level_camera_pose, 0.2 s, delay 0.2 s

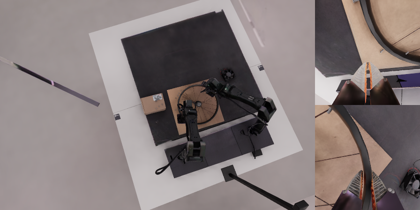R 385 1198 362, -14 92 38, 51 -26 82, 14. L 179 1211 112, -8 99 -9, 100 8 5, 5. Camera 1303, 0 98 19, 100 0 0
R596799340486592538551474582014 L545803278492599491600508505005

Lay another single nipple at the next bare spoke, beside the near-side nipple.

R596799340486592537551474582009 L558803276487599505599513510000
